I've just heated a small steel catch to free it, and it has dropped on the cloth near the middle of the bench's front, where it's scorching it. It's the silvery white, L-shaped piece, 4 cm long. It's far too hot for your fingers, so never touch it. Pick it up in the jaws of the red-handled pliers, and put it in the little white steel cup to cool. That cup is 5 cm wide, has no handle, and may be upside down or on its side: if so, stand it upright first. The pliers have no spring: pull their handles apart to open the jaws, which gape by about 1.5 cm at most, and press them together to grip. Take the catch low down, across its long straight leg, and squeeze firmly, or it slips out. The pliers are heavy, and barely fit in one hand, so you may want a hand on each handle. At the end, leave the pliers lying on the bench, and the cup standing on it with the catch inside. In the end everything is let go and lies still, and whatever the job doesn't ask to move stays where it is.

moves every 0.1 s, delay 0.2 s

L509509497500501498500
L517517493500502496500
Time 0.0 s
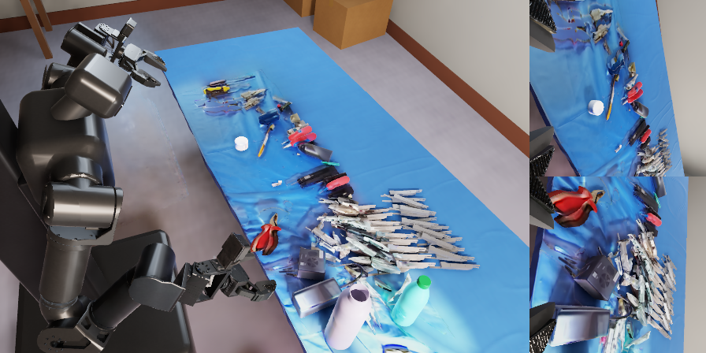C547 R503740384565558549559502419083e390727341 L415708552582558493494497400083e325717509

L532532486498504492500
L544543483498506489500
L548549478497507488500
L549550477497506488500e509512466
L549550477496506488500e506507478
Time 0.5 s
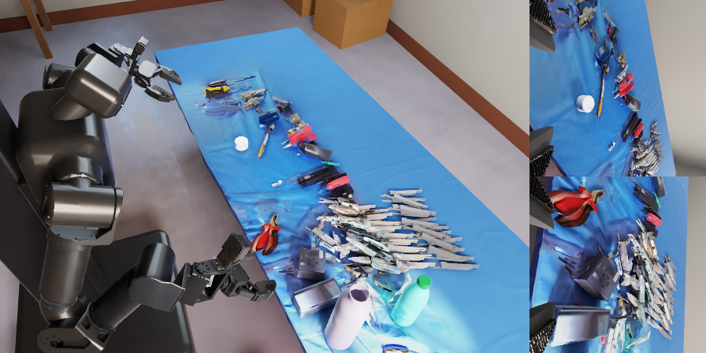C547 R503740384565558549559502419083e390727341 L429722547588547488487499401083e331725497

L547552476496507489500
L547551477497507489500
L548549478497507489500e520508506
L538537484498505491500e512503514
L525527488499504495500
